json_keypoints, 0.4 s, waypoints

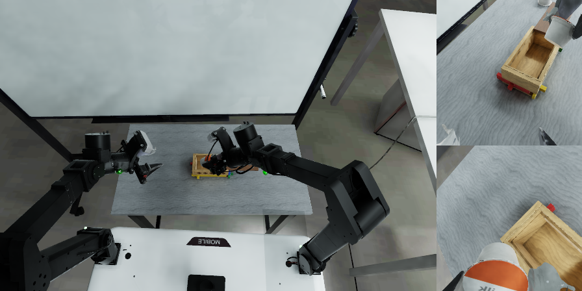R 281 8 93, 15 75 -64, 72 -53 -45, 43. L 274 184 116, 46 -69 -56, -82 -57 2, 58. Camera -86 -24 817, 51 1 -86, 4 -100 1
{"right": {"points": [262.3, -81.8, 169.6, 257.8, 25.2, 106.8, 303.3, -8.2, 78.4]}, "left": {"points": [218.6, 267.0, 182.3, 242.2, 162.0, 116.5, 306.2, 206.3, 114.8]}}

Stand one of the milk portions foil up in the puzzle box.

{"right": {"points": [279.1, -49.8, 181.4, 273.3, 35.1, 91.7, 309.5, -6.2, 69.8]}, "left": {"points": [229.1, 277.1, 192.1, 248.3, 186.1, 106.6, 311.0, 233.8, 106.2]}}
